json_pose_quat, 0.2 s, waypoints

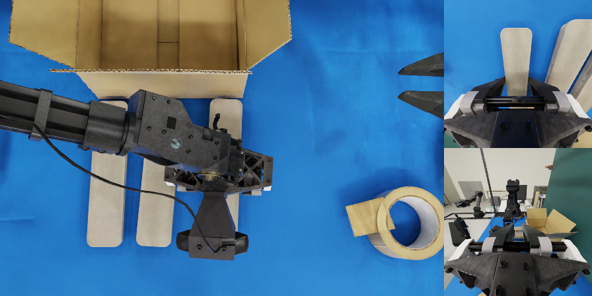R 10 -175 322, 3 100 0, 100 -3 0, 16. L -43 -1 29, -1 -7 -100, 4 100 -7, 55. Camera -135 12 681, 21 -2 -98, 1 -100 2
{"right": {"position": [0.010, -0.175, 0.322], "rotation": [0.491, -0.507, -0.493, -0.509], "gripper": 0.016}, "left": {"position": [-0.043, -0.001, 0.029], "rotation": [0.003, -0.021, -0.999, 0.037], "gripper": 0.055}}

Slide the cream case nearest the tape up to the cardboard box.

{"right": {"rotation": [0.490, -0.507, -0.493, -0.509], "gripper": 0.017}, "left": {"position": [-0.042, 0.000, 0.028], "gripper": 0.061}}
